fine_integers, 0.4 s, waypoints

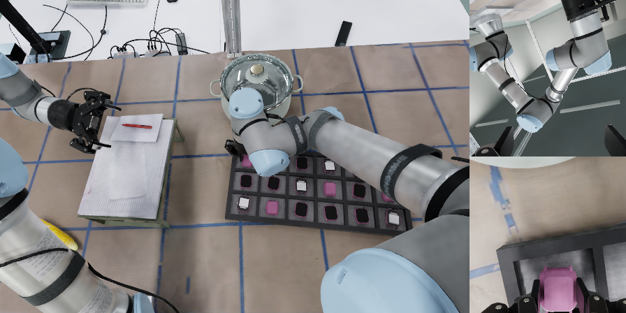R 517 -36 34, 0 -1 -100, -28 -96 1, 38. L 497 280 300, -36 -92 14, 88 -29 37, 88. Camera 178 -25 813, 41 4 -91, -2 -100 -5
51746,-3591,3421,31048,-4394,76,3774,49690,27990,30045,14339,6189,-12694,8800

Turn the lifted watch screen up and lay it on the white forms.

50804,3274,15649,34918,-3662,2813,1930,49687,27990,30046,14333,6195,-12683,8800
